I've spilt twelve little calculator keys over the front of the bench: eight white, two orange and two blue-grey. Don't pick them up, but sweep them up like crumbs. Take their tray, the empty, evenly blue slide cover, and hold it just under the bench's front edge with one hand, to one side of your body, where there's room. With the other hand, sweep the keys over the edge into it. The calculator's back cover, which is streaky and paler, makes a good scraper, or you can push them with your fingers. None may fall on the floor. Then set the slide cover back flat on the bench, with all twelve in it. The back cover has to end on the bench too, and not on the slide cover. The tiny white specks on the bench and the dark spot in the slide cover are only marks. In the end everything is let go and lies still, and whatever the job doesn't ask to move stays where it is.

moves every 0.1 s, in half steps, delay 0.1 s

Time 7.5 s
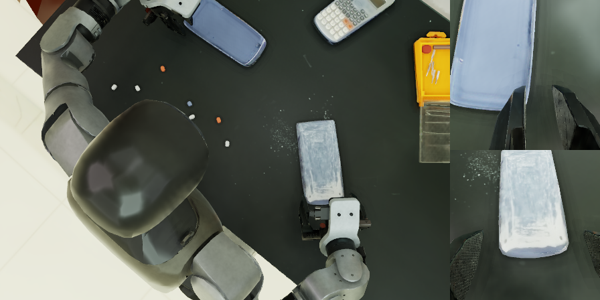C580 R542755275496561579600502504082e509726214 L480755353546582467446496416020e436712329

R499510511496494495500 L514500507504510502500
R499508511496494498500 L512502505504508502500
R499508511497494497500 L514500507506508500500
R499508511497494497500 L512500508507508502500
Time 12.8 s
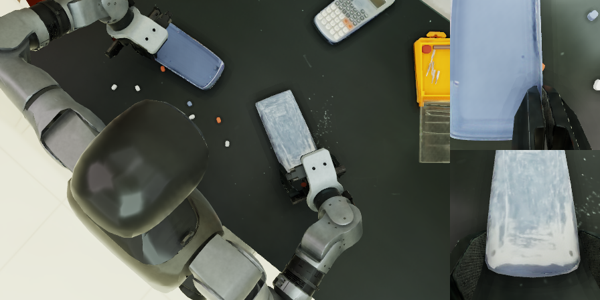C580 R530759293470563572592500539075e518729226 L462756338539586467442496419001e417696324

R453508546497470500490 L459494456501500492500
R449508551497466500490 L455496454499500493500
R457506542497472500490 L463496460
R456506543497470500490 L468498459
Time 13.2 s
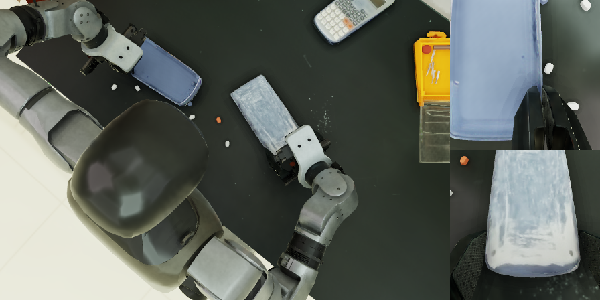C580 R522759301457563565583500555075e522730234 L453756330540586468442497419001e414685321

R449506551497466500490 L457502450
R460504542499474498490 L461502457
R465508533497478497490 L462502453
R466504534499476498490 L449506444
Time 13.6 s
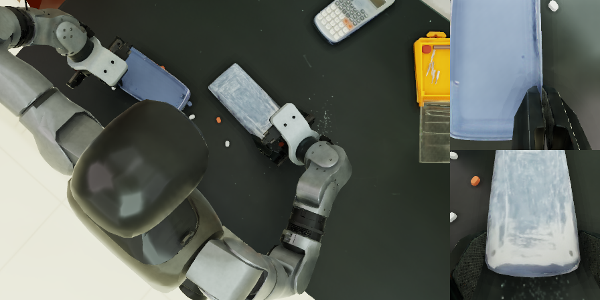C580 R516759308447563556573501568075e524729243 L448755324543585468442499419001e417678321

R469510532500480497490 L433506428497502505500
R478524514497486497490 L432506424495504504500
R483524499499492496490 L431504422495504504500
R484518493 L428504419494504505500
